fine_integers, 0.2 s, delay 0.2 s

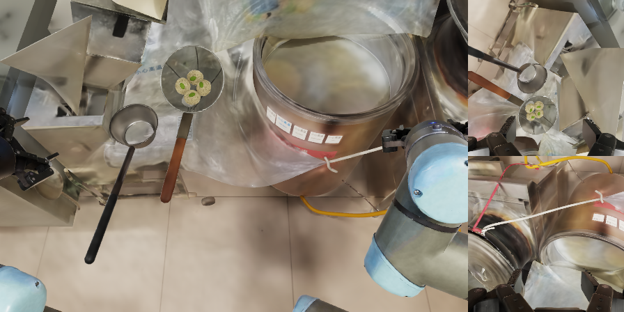R 386 -348 1133, 63 -37 -68, 11 91 -40, 72. L 376 369 1115, 67 -5 -74, 64 54 55, 79. Camera 64 -17 1681, 44 3 -90, 1 -100 -2
38555,-34849,113292,-507,23900,-5503,7246,37551,36927,111530,11973,21358,4022,7850

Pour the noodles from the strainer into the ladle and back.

39215,-34421,113890,-623,22841,-7242,6523,37689,37021,111126,15388,18649,5208,6794
